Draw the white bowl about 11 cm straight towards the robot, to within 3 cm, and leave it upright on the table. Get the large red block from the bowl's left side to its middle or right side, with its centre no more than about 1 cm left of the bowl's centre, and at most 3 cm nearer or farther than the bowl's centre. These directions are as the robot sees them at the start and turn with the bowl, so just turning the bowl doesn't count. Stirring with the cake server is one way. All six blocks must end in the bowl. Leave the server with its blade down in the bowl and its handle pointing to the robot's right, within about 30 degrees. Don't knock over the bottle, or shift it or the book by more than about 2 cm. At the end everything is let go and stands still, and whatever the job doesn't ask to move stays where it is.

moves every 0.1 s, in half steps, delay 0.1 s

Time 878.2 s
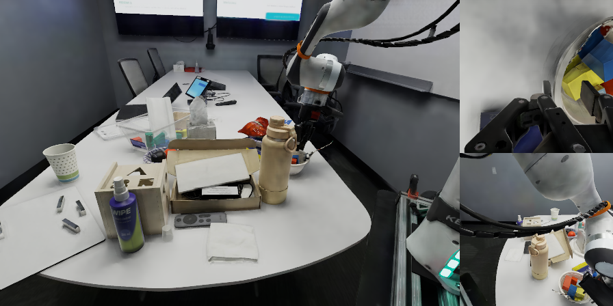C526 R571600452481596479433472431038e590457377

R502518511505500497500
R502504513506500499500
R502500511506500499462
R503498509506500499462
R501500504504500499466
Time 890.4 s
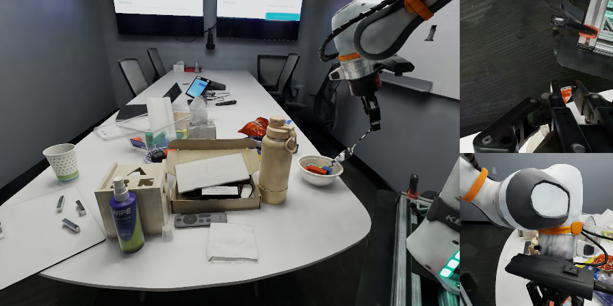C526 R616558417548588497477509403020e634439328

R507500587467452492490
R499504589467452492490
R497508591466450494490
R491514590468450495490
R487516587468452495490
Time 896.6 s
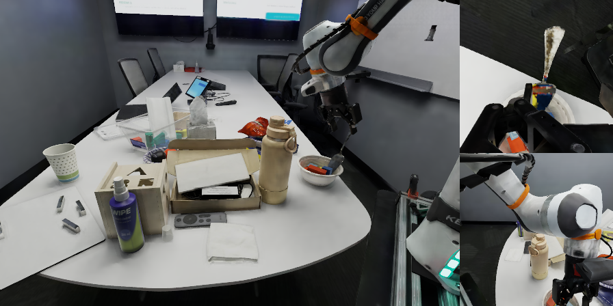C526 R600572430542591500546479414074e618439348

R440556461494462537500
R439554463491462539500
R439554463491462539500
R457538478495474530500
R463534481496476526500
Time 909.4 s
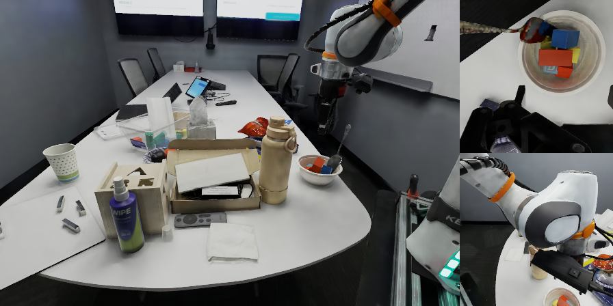C526 R582568428504600506449507414087e631438339

hold
hold
hold
hold
hold
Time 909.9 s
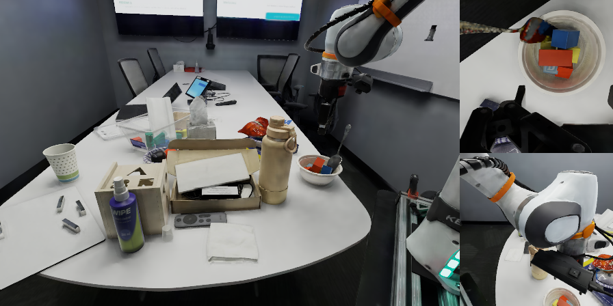C526 R582568428504600506449507414087e631438339

hold
hold
hold
hold
hold
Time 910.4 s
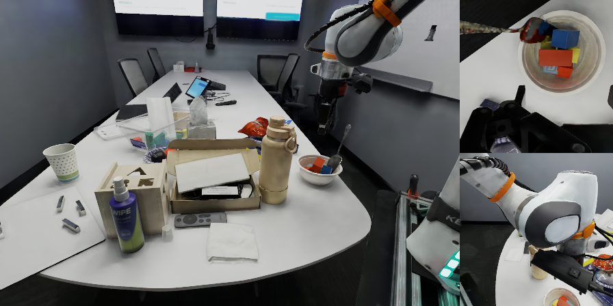C526 R582568428504600506449507414087e631438339

done
